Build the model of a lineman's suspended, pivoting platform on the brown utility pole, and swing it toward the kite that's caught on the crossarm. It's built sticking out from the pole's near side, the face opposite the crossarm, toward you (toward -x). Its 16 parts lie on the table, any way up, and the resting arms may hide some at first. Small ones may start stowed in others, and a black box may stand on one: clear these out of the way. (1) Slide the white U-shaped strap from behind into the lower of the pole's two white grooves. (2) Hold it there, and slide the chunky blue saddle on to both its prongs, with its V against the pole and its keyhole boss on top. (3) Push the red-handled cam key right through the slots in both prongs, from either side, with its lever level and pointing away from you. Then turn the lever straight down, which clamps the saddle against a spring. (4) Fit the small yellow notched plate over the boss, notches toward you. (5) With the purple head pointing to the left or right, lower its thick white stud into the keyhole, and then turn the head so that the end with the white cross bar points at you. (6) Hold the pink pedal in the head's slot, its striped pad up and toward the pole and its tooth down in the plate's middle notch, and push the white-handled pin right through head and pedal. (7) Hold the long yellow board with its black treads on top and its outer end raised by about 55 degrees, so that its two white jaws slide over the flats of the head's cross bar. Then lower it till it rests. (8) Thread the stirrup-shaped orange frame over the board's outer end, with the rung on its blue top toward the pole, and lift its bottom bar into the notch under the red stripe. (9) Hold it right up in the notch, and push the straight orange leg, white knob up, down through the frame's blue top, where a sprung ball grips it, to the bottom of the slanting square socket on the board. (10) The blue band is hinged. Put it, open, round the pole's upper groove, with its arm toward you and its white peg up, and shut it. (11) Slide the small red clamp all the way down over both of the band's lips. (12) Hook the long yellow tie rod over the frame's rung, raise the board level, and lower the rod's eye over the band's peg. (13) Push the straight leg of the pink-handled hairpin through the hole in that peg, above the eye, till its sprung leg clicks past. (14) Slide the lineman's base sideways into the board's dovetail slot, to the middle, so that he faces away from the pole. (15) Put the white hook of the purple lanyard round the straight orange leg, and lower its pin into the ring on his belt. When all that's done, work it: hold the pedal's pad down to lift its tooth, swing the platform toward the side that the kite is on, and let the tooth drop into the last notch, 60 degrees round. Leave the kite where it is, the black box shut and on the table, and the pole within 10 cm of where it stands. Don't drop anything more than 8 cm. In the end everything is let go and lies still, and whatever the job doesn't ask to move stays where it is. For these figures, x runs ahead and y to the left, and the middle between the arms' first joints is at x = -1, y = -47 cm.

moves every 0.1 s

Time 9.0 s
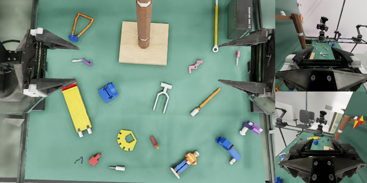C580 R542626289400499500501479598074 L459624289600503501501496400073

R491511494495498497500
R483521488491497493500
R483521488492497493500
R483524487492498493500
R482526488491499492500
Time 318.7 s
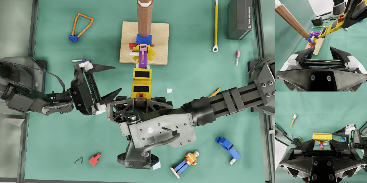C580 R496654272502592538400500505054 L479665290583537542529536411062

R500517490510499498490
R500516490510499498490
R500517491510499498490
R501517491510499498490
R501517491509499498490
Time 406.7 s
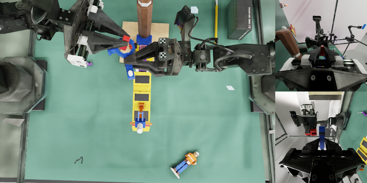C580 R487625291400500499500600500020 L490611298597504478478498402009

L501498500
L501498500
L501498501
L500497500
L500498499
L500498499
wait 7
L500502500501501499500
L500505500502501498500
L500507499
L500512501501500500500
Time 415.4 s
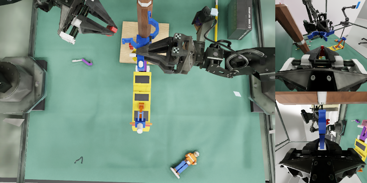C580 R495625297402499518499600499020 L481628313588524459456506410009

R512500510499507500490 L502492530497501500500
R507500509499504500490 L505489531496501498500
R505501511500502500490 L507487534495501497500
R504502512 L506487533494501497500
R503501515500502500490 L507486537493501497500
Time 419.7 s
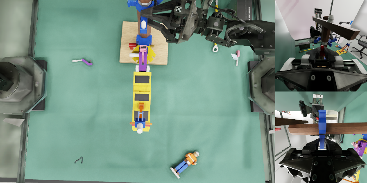C580 R497625320403499525498600498020 L488621342586508450451490413009

R501500504
R501501504
R500499504
R500500504
R500499504
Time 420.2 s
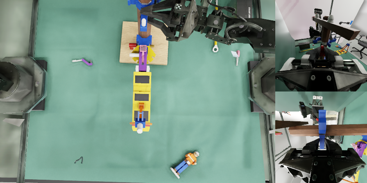C580 R497625322403499524498600498020 L488621342586508450451491413009

R501501506
R501500506
R501499507
R501499507
R501500505
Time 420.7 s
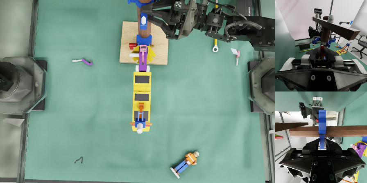C580 R497625323403499524499600498020 L488621342586508450451491413009

R501500503
R501499503
R501500502
R501500503
R501500502
R501499502
R501500502
hold
R501500502
hold
R501499502
R501500502
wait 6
L513497508503497497500
L525492514507495493500
L525494513506495493500
L529495513506495493500
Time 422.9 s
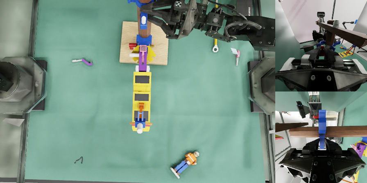C580 R497625323403499524499600498020 L494618346589505456455500410009

L533493516507493492500
L529494513506494493500
L528494511506495494500
L529493510506496493500
L529492504503497492500
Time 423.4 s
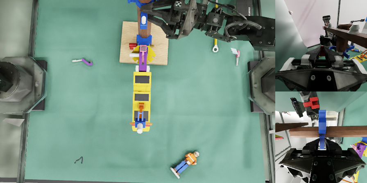C580 R497625323403499524499600498020 L505614351593499463464514408009

L527492497499499492500
L522494490493500493500
L518496487489501495500
L513499488488501497500
L509503489487501499500
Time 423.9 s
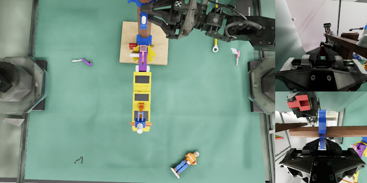C580 R497625323403499524499600498020 L513609347592486464465508407009

L506507492489500500500
L504507494491500500500
L503511495493500501500
L503516496495501502500
L503518496497501502500
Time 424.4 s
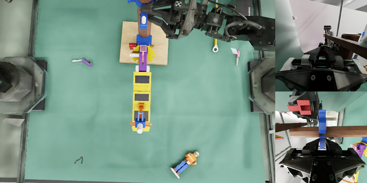C580 R497625323403499524499600498020 L514611346592482465465500406009

L502521498
L499519498
L496519498
L493515500
L490511501
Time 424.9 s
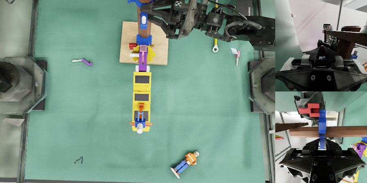C580 R497625323403499524499600498020 L513615345592482464464499407009

L488507503
L486505504
L484501503
L483500502
L481499502
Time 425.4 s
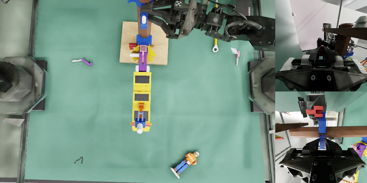C580 R497625323403499524499600498020 L508617346592482465464497407009

L481500499
L480500497
L480501496
L481500494
L481501494
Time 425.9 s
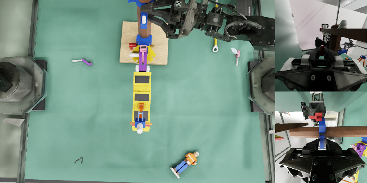C580 R497625323403499524499600498020 L501616343592482464463498407009

L482501492
L483501492
L485502490
L487502489
L490502492
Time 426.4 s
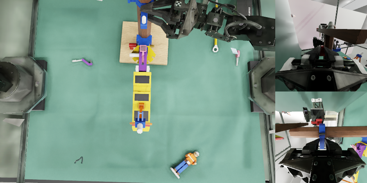C580 R497625323403499524499600498020 L496616340592482465464498407009

L492502492
L493503492
L495503494
L496503494
L496503494
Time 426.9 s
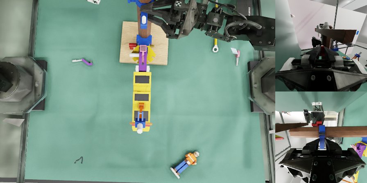C580 R497625323403499524499600498020 L494616338592482465464498407009

L496503493
L496503493
L496504492
L497504492
L498504493
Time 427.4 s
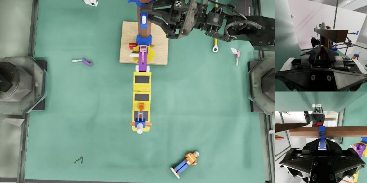C580 R497625323403499524499600498020 L493616336592482466465498406009

L499503494
L500504495
L500503495
L500504495
L500504496
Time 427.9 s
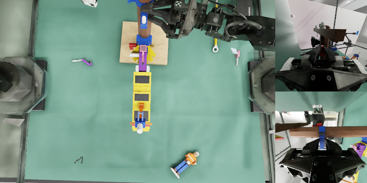C580 R497625323403499524499600498020 L492616336592482466465498406009

L500502496
L501502497
L501501497
L501501498
L501501498
L501501498
L501501497
L501500498
hold
L500501498
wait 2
L500499503
L500497506
L500491507
L500488506
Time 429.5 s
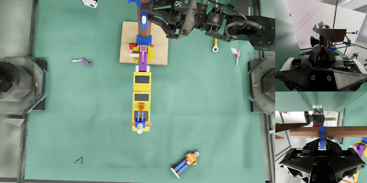C580 R497625323403499524499600498020 L493616335592483464464497407009

L500485506
L499481506
L499480505501497497500
L498480504501495496500
L498483501500492494500
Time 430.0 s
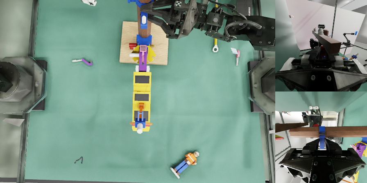C580 R497625323403499524499600498020 L493612334592482465464498407009

L496491503499488492500
L495496505498486492500
L494498506497485492500
L494499507497485493500
L494499506498485493500
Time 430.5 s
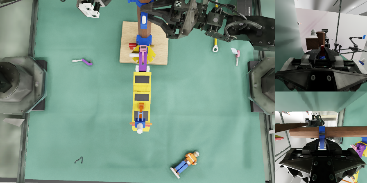C580 R497625323403499524499600498020 L492611330594471479479500402009

L494500507498486494500
L494500507497488494500
L495501509497490495500
L496501510498492497500
L496502511499494498500
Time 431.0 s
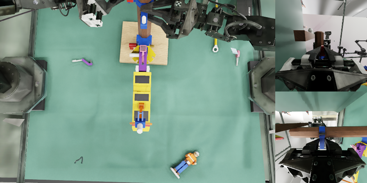C580 R497625323403499524499600498020 L492612328593465490489499401009

L496503512499495499500
L497502513499496499500
L497502512499496500500
L498502512499497500500
L498502512499497500500
L498501512500497500500
L498502513500496500500
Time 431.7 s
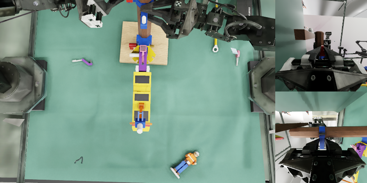C580 R497625323403499524499600498020 L491612328593464491490499400009

L499502510
L498502510
L499502506
L499501504
L500500502
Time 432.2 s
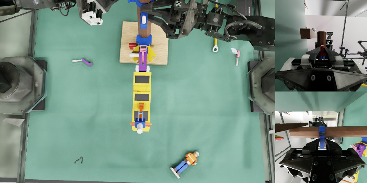C580 R497625323403499524499600498020 L491612331593464493493499400009

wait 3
L500501501
L499500502
L499500502
L499499502
hold
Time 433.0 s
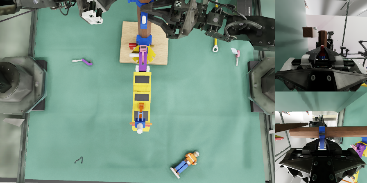C580 R497625323403499524499600498020 L491613332593464494494499400009

L499499500
hold
L499500499
L500500499
hold
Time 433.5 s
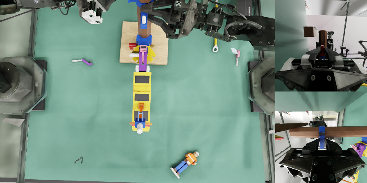C580 R497625323403499524499600498020 L490613332593464494493499400009

hold
hold
L500499498
L500499497
L501500497
L501500497
L500500497
L500500498
L500500497
L501500496
L500500497
L500499496
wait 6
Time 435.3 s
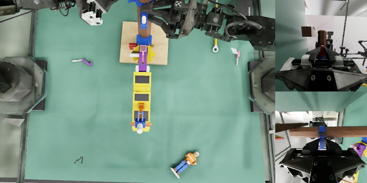C580 R497625323403499524499600498020 L490613331593464494493499400009

L500500500
L500502500
L501502501
L501503500
L500503501
L501504501
L501505501
L501506501
L501506502
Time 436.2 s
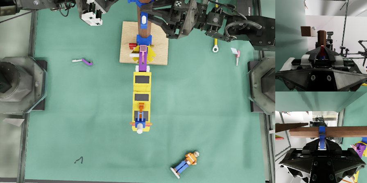C580 R497625323403499524499600498020 L490613331593464494493500400009

L501506502
L501507502
L501506502
L501507502
L500507503
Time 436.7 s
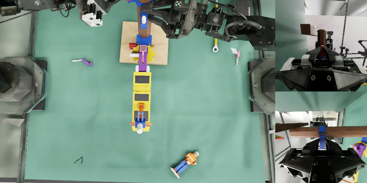C580 R497625323403499524499600498020 L490614331593464493493500400009

L500506503
L501505503
L501506502
L500506503
L500505502
L500505502
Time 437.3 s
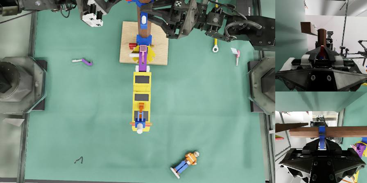C580 R497625323403499524499600498020 L490615331593463493493500400009

L500503502
L500502501
hold
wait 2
L501503500
L500503500
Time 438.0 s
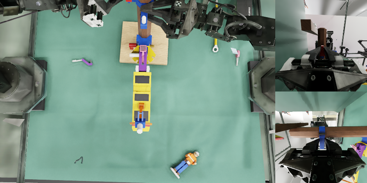C580 R497625323403499524499600498020 L491616331593464493493499400009

L500504500
L500504500
L500504500
L500503500
L500503500
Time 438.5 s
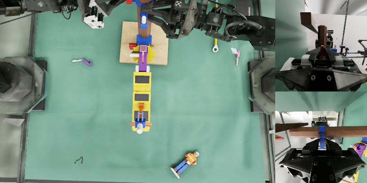C580 R497625323403499524499600498020 L491618331593465494493499400009

L500502500
L499502500
L499502500
L500503500
L500502500
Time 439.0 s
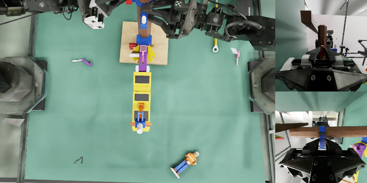C580 R497625323403499524499600498020 L491618331593463493493499400009

L500503501
hold
L500503500
L500503500
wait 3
R500500500500500500514 L501501500499500500512
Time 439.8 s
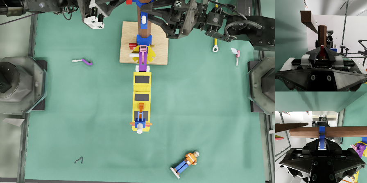C580 R497625323403499525499600498021 L490619331593463493493499400011

R500501500500500500512 L500501500499500500512
R500500499501500500508 L501501499500500500508
R498503496
R498504496
R498502495
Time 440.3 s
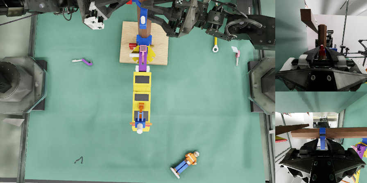C580 R497624324403498526498600498030 L490619331593463494493499400020

R499502496
R499502496
R499502496
R499502497
R499502496
R499502497
R499502497
R499502498
R499502498
R499501498
R499502499
R499501498
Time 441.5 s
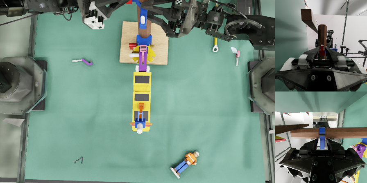C580 R497625324403499526498600498030 L490619332593463494493499400020

hold
hold
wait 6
R509500496 L494502501
R517500492500499499500 L488504501
R521500489 L483506501
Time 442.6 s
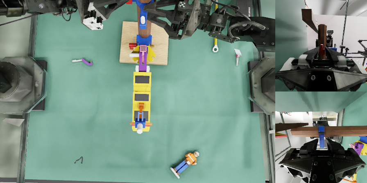C580 R500625323403499525499600498030 L489620331593463494493499400020

R520500488501499499500 L482506500
R514503483503498498500 L483504494502499500500
R509507478505497496500 L484499489503499499500
R505511476506496493500 L488490480506498497500
R502515478505496491500 L492486472507497497500
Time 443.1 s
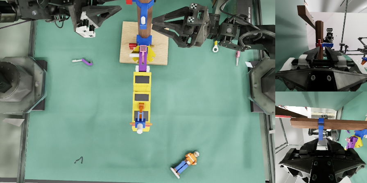C580 R504628315402503521505600505030 L484624327594466494494501400020

R503519486504498490500 L493487463508497498500
R504521493502500489500 L492489459509497498500
R504520498501501490500 L492490462508497498500
R506522503500501490489 L491494463508497499500
R507524506499502489489 L490499463508496501500
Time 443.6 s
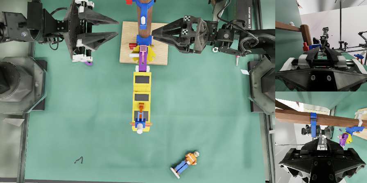C580 R504636312404517520519598508023 L482623309595469494498514401020

R508527509499503488494 L489500462509496501500
R507521509499503491500 L492499474506498500500
R509524512498503489500 L497505477506499502500
R511530514498504487500 L500512477508497505500
R513535517497505485500 L502517468510498506500
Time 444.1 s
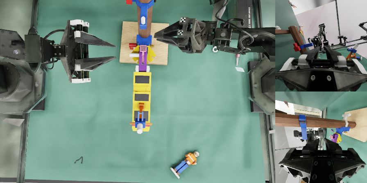C580 R507645315408532522534594505020 L481628295597476493500528404020

R517536515496505484500 L506519467511499507500
R520536513495505483500 L510521471511500508500
R522536512495505484500 L513523475510499508500
R522534513494505484500 L513523475510500508500
R523534514494505484500 L514520474510501507500
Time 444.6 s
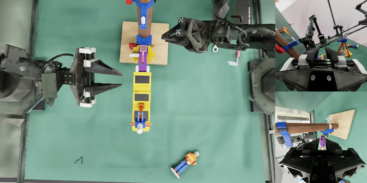C580 R514658320419554525555584497020 L485641281599494489493545411020

R523533514494505485500 L514518475510501506500
R524533517493506484500 L513517474510502506500
R526534519492507484500 L511519473510503506500
R521528517493506487500 L509512479508502504500
R524525513492506486500 L508509483506502502500
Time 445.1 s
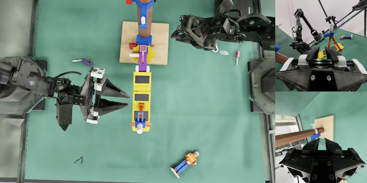C580 R524671326436572525572568486020 L488653270598509484482557420020

R527526511491506485500 L507507484506502502500
R522520509493505488500 L506503487505501501500
R524519509493505487500 L505497493
R528521508492505484500 L505491499499499497500
R523515508494504488500 L505489501499499496500
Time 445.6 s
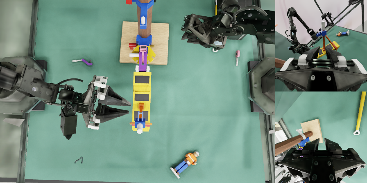C580 R535681328454587519583549475020 L488657266597515483478561424020

R525514508493504487500 L505489501499499496500
R530518506491504484500 L505489501499500496500
R536519507489504480500 L505488501499500496500
R537517507489503479500 L504490501499500496500
R535513509491500480500 L503493502
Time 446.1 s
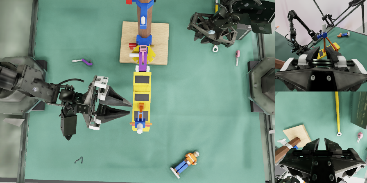C580 R548689330480598508592522467020 L489655265598512483479562424020

R532509510492498481500 L502495502
R528505515493495481500 L501498503
R524503519494493480500 L501499502
R521500525496491480500
R517498527497491482500
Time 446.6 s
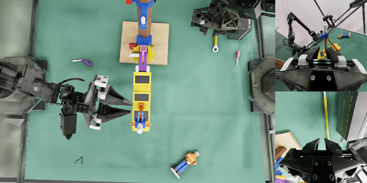C580 R558691337509600499597491478020 L489655265598511483480561424020

R513497520498494488500
R510497517499495490500
R509496516499495491500
R508495516499496492500
R508496515500497493500
